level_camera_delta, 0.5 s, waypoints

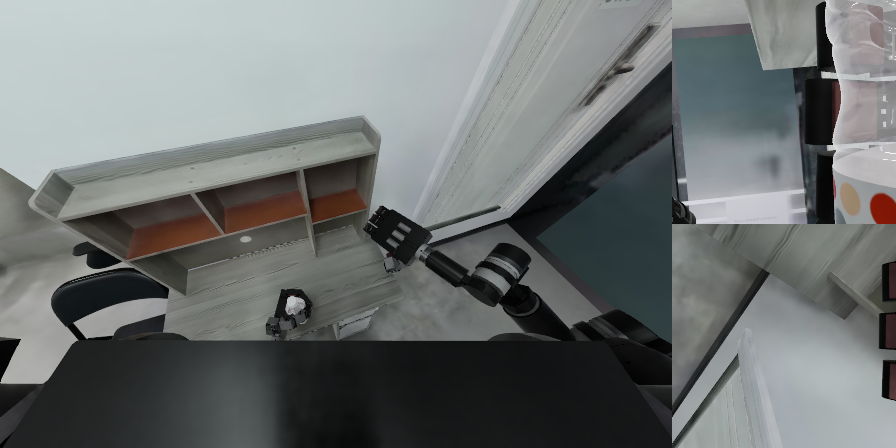R 175 624 384, -60 80 8, 13 0 99, 71, tips -30 89 163, -15 163 188, -19 188 166, -17 207 137. L -91 808 244, 45 -81 39, -40 -57 -72, 0, tips -18 -101 152, -25 -96 119, -32 -112 93, -31 -133 71. Base. Camera 1278, 0 79 61, 100 1 0

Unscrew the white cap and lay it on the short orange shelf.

R500500500500500500498t500500500i501501501m500499499r501501501 L503489505500500500500t500500500i500500500r499499501 B500500500
